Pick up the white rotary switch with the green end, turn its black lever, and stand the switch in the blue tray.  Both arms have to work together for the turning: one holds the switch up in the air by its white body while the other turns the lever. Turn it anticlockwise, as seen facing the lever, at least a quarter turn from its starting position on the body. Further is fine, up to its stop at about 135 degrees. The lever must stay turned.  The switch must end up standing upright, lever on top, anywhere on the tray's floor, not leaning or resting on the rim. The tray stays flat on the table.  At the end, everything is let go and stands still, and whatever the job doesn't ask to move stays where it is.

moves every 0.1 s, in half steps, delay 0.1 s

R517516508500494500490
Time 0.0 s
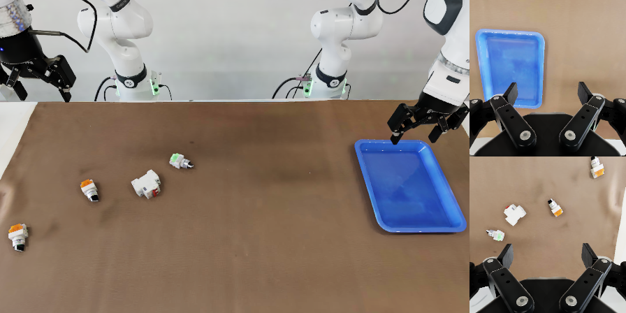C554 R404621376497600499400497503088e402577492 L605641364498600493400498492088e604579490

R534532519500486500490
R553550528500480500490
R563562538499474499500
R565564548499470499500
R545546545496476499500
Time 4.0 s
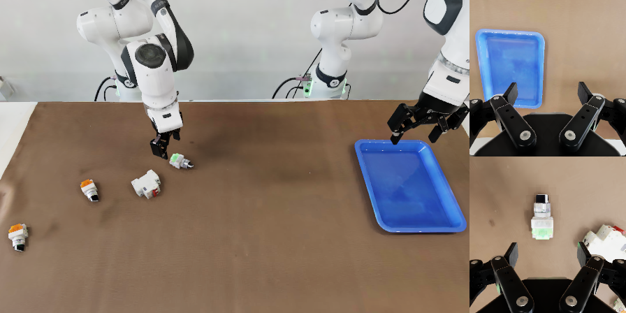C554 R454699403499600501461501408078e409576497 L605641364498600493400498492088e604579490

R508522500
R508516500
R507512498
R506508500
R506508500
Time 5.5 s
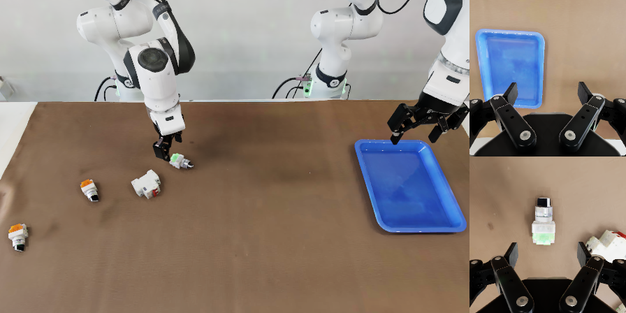C554 R455702403500600501463500407078e409577495 L605641364498600493400498492088e604579490

hold
R498506496
R497510492
R495510490
R494514489
R494516486
R495514487
R495516487
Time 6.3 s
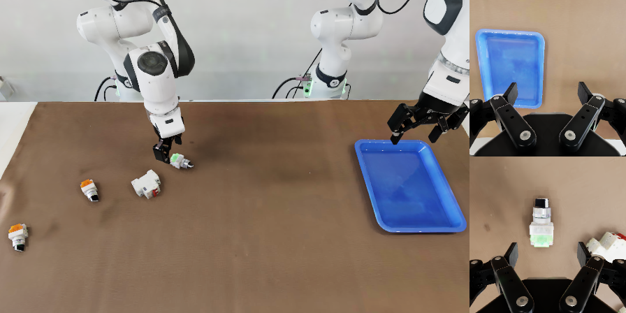C554 R455704402500600501463501407078e410577494 L605641364498600493400498492088e604579490

R495516487
R494512489
R494514489
R494516489
R494514489
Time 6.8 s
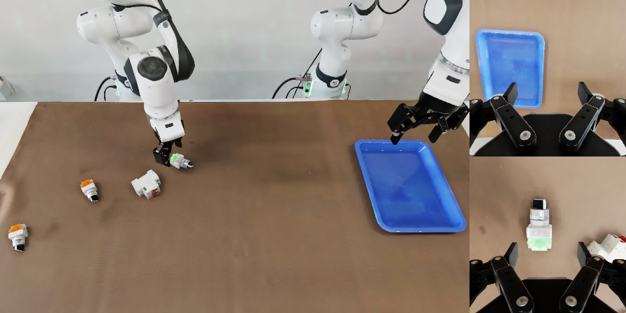C554 R455707402501600501463501407078e410578492 L605641364498600493400498492088e604579490

R494516489
R493516490
R493514490
R493516490
R491518492
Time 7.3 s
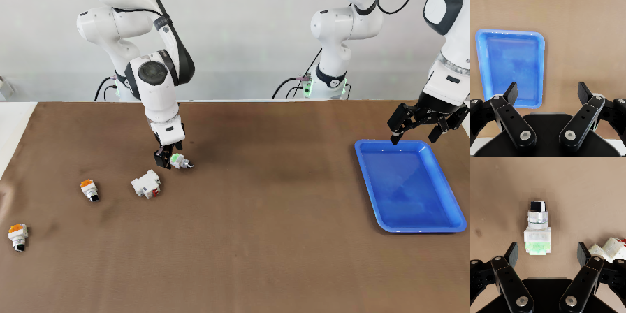C554 R455710401501600501463501407078e411578489 L605641364498600493400498492088e604579490

R491516492
R491516492
R490518493
R490516493
R490518493
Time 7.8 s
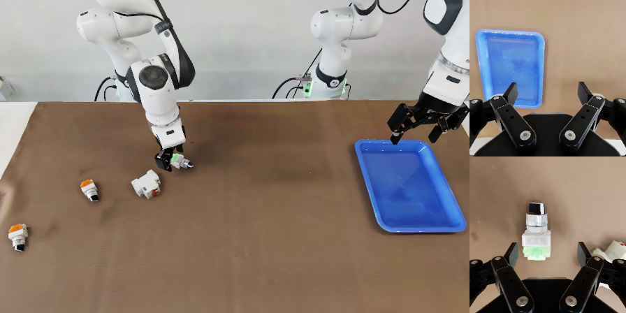C554 R455713401501600501463502407078e412579487 L605641364498600493400498492088e604579490

R490518493
R490516493
R490516496
R490516499
R492514500
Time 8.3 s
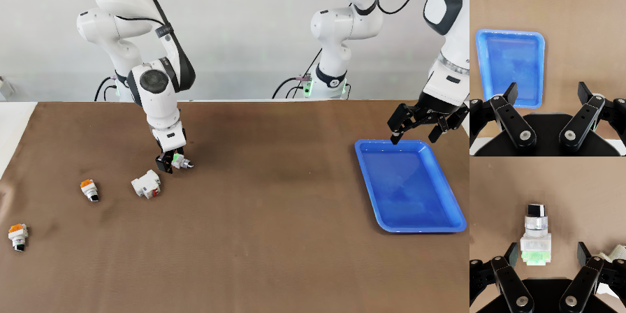C554 R456716401502600502463502407078e412580486 L605641364498600493400498492088e604579490

R493514502
R494516503
R496512502
R497514503
R499516504
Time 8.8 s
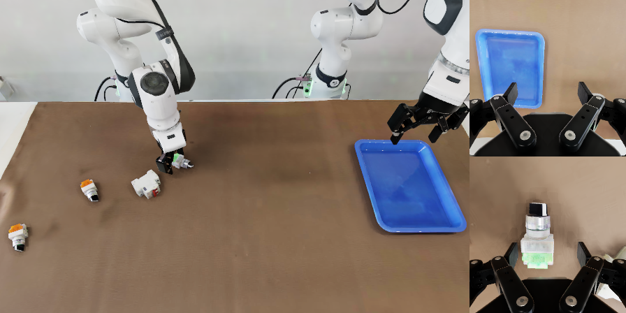C554 R455718402502600502463502407078e412580485 L605641364498600493400498492088e604579490

R500514503
R500516506
R500516506
R502514504
R502514504
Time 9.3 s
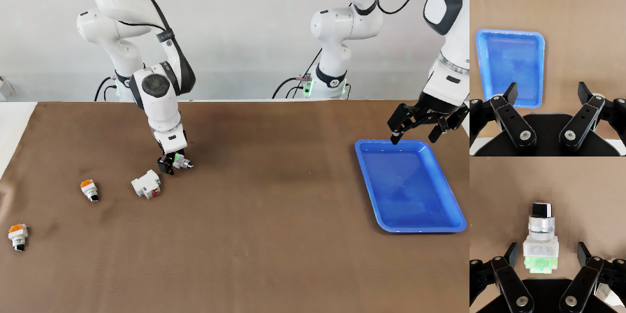C554 R456721404502600502464502407078e413580484 L605641364498600493400498492088e604579490

R503514506
R500500500500500500500
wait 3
R500488500
R500476500
R500476500500500500460
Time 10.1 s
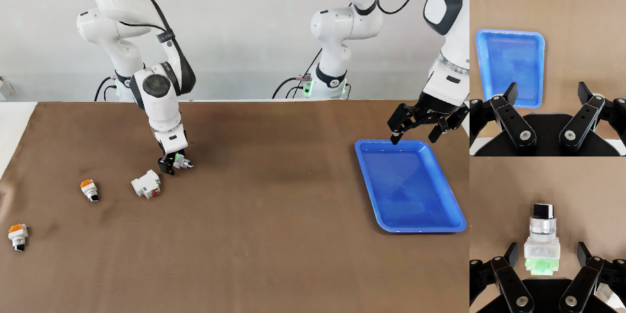C554 R456721404502600501464502407078e413580484 L605641364498600493400498492088e604579490

R500476500500500500460
R500476500500500500460
R499486507503500500460
R497490511504500501460
R496492510504500501461
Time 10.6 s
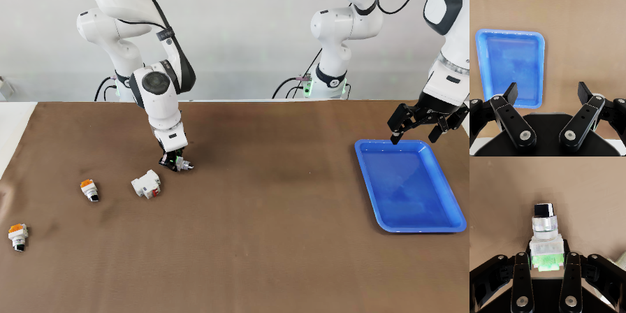C554 R456719402502600500464501407039e413580485 L605641364498600493400498492088e604579490

R496492510504500501461
R496492510504500501461
R496492510
R496492510
R496492510
R496492507
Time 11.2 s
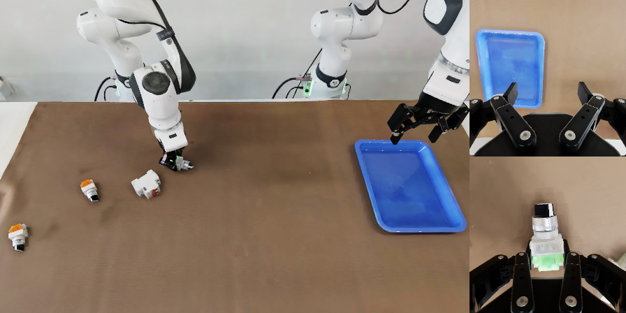C554 R456719403502600501464502407038e412580485 L605641364498600493400498492088e605579490

R497492503
R500492500
R499492499
R500492497
R501494496
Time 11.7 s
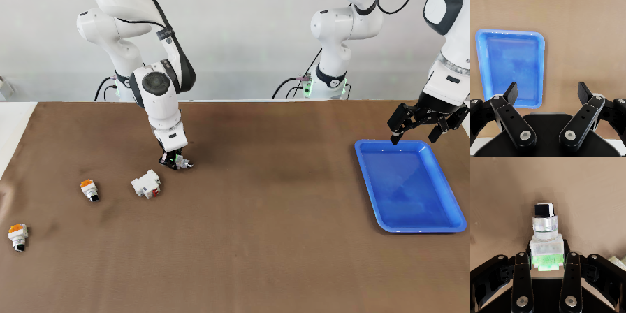C554 R456719404502600502464503407038e412580485 L605641364498600493400498492088e605579490

R501494496
R501494496
R501494496
R501494496
R501494496
R501494496
R501494496
R500494497
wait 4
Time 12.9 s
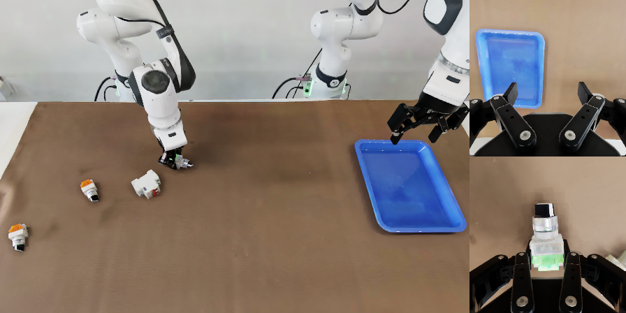C554 R456718404502600501464502407038e412579486 L605641364498600493400498492088e604579490

hold
R503476500 L479498508499504504460
R507450498 L458498513497510506460
R520426494500496489490 L433498522495516511460
R532410489499490480490 L412496529493520516460
R535408486499488475490 L408494537492520517466
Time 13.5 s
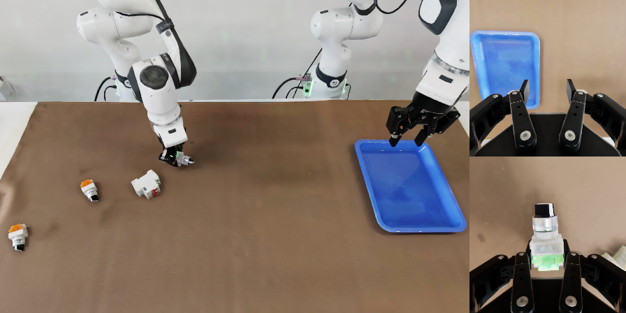C554 R459710403507600502466504406038e411578490 L598642365495600492400495497047e604579491

R543416483499486472490 L411494542492520517478
R552426480499486472490 L412494544489522517492
R559434476499486472490 L413496542491522519500
R543458480499490480490 L439498536492516514500
R550464476499490480490 L440500534492516514500
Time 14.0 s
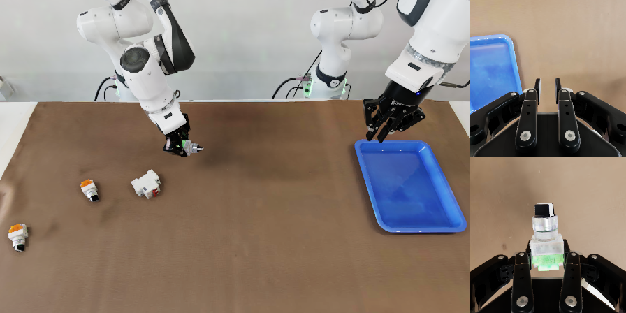C554 R469695400525597503476509403038e409577496 L582641369485598490402486510025e602577496

R560464474499490477490 L433500533491518516500
R573460470499488475490 L423502535491522519500
R559470473499492480490 L437500531492518514500
R566476468499492480490 L437502531492518514500
R574482465499492480490 L436502530491518516500
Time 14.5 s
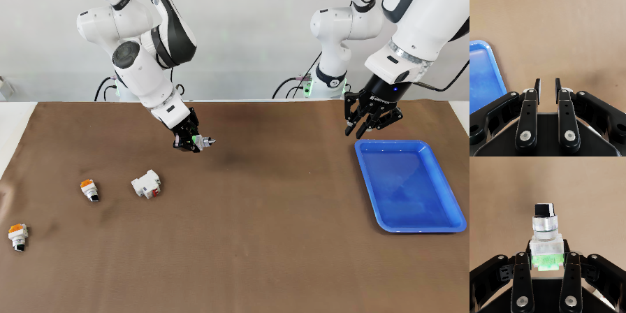C554 R479685397539592503484510402038e409577495 L571642372476596489405479521025e601577500

R587484461499490475490 L429502532489520520500
R573494464501492482490 L443502529491516516500
R574500460499492480490 L446504528491518516500
R579500457501490479490 L444504530491520516500
R591496454499490475490 L437506529491522519500
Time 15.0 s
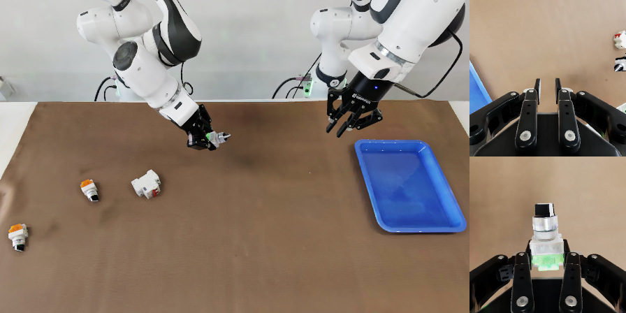C554 R492679394553585504492510401038e411578492 L560644375466593489410471533025e601576502

R575502458499492480490 L448504526491516516500
R578504455499492480490 L450506524491516516500
R584504455498492476490 L448506526489518517500
R593500453498492473490 L443508526491522519500
R572508458499494480490 L457504522492516514500
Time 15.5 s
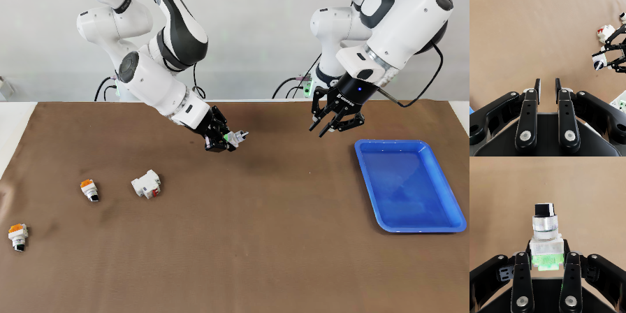C554 R506674389566575505500507400038e414580485 L551646378456589490418465545025e600576503

R575512455498494479490 L455508521491518516500
R577512454496492475490 L452510518489518517500
R578510455496492472490 L451514517489520520500
R557518460498496482490 L464510512492514514500
R544522465498496484490 L463514510491516516500
